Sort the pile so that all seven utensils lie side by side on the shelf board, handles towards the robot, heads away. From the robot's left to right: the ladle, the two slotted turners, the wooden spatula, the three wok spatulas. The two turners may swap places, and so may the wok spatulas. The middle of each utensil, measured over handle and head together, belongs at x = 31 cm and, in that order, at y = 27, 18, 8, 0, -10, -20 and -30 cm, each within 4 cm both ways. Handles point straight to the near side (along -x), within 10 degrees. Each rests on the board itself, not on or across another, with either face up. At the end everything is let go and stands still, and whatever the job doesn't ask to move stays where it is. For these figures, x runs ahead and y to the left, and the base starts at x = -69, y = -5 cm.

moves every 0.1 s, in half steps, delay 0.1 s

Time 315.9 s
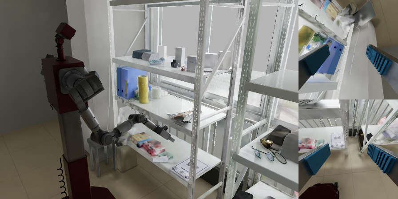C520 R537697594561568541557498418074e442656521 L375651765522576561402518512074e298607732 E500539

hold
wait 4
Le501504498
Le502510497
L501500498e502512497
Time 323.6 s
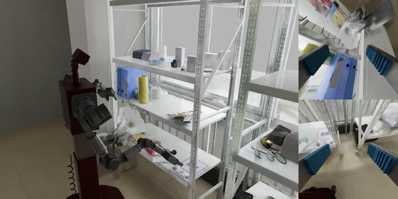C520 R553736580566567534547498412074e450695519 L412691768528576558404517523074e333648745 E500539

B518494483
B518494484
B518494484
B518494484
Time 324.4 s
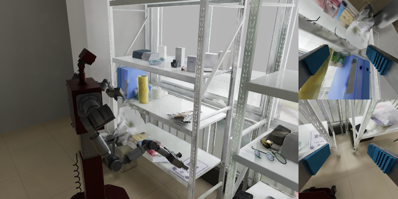C520 R561736571568567529541498409074e454695516 L433691768532576556406517530074e353648750 E500539

B518494483
B518494484
B518494484
B517494484
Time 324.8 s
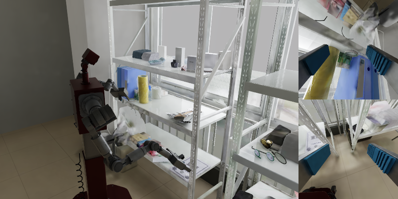C520 R565736566569568527538498407074e456695515 L444691768534576555407517533074e363648752 E500539

B517494484
B517494483
B517494483
B518494483
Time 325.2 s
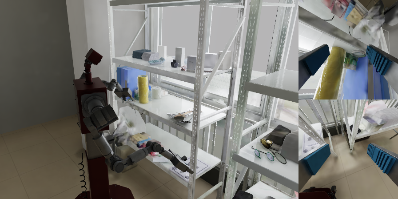C520 R568736561570568525535498406074e458695514 L454691767535576554408517536074e372648754 E500539

B518494484
B518494484
B518494484
B517494484
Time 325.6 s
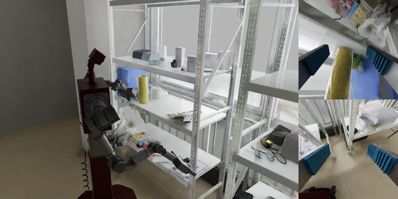C520 R572736556570568522532498405074e460695513 L465691765537576553410517539074e383648755 E500539

B517494483
B517494483
B517494483
B518494484
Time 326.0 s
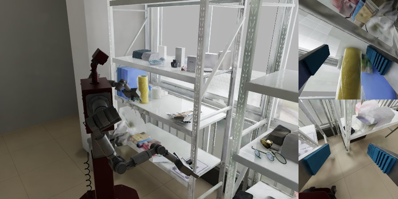C520 R575736551571568520528498404074e462695511 L475691764539576551411517542074e393648757 E500539

B518494484
B518494484
B518494483
B517494483
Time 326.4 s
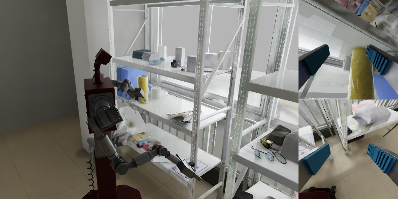C520 R578736545572568517525498403074e464695510 L486691762541576550412517545074e403648757 E500539

B517494483
B517494483
B517494484
B518494484
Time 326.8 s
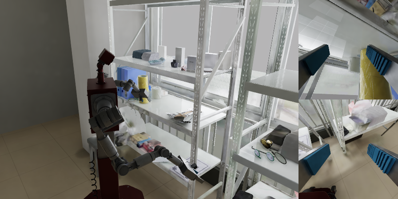C520 R581736540572568515522498402074e465695508 L496691759543576549414517548074e413648758 E500539

B518494484
B518494484
B518494483
B517495483
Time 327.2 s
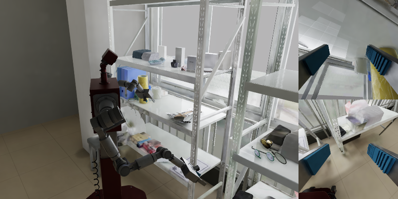C520 R584736534573568513519498402074e467695507 L506691756544576547416517551074e423648758 E500539

B517495483
B517495484
B518494484
B518494484
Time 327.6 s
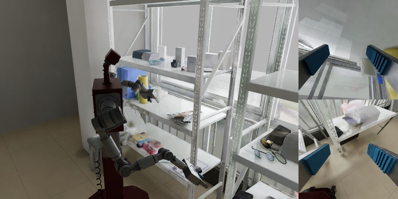C520 R586736529573568510515498401074e469695505 L516691753546576546417517554074e433648758 E500539

B518494484
B518494483
B518494483
B518494483
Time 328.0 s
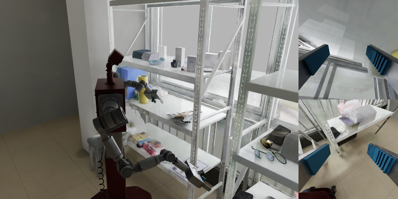C520 R589736523573568508512498401074e470695504 L526691750547576544419517556074e444648757 E500539

B517494484
B517494484
B517495484
B518495484
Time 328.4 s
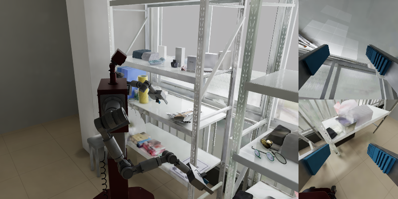C520 R591736517574568505509498400074e472695502 L536691746549576543421517559074e454648756 E500539

B518495483
B518494483
B518494484
B517494483
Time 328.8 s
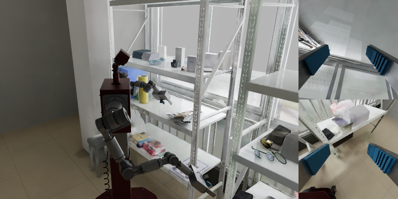C520 R593736512574568503505498400074e473695500 L546691742550576541423517562074e464648755 E500539

B517494484
B518496488
B518497493
B518499496
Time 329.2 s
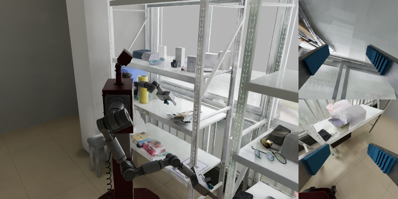C520 R595736506574568500502498400074e475695499 L555691738551576539425517564074e473648753 E500539

B518500498
B518500499
B518500500
B518500500
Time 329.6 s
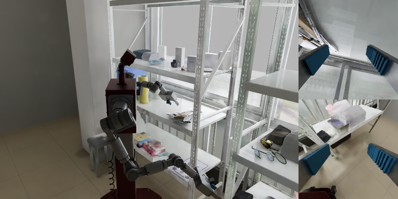C520 R599736506574568500502498400074e480695499 L560691738551576539425517564074e479648753 E500539

B518499500
B518499500
B518499500
B518500500
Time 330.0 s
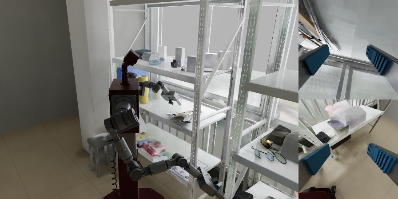C520 R604736506574568500502498400074e484695499 L565691738551576539425517564074e484648753 E500539

B518500500
B518500500
B518500500
B518500500
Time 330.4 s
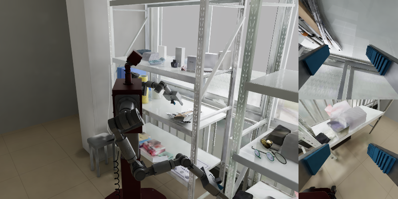C520 R609736506574568500502498400074e489695499 L570691738551576539425517564074e489648754 E500539

B518500500
B518500500
B518499500
B518499500
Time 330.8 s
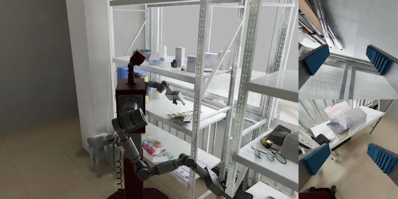C520 R614736507574568500502498400074e494695499 L575691739551576539425517564074e493648754 E500539

B518499500
B518500500
B518500500
B518500500
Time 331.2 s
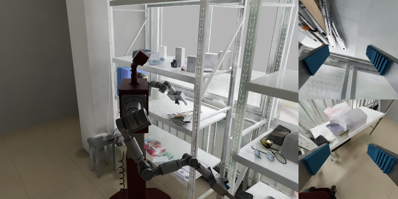C520 R619736507574568500502498400074e499695499 L580691739551576539425517564074e498648754 E500539

B518500500
B518500500
B518500500
B518500500
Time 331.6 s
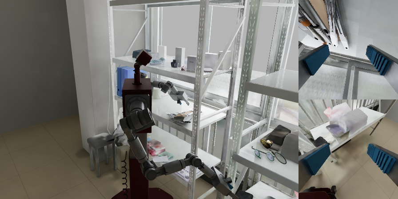C520 R624736507574568500502498400074e504695499 L585691739551576539425517564074e504648754 E500539

B518499500
B518499500
B513499500
B508500500
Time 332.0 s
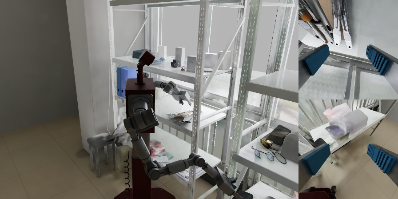C520 R628736507574568500502498400074e508695500 L589691739551576539425517564074e507648754 E500539

hold
hold
hold
hold
E749533
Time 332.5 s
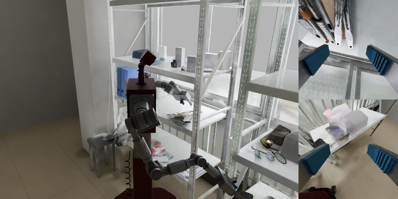C520 R629736507574568500502498400074e510695500 L590691739551576539425517564074e509648754 E505540

E749533
E707513
E636501
E565500
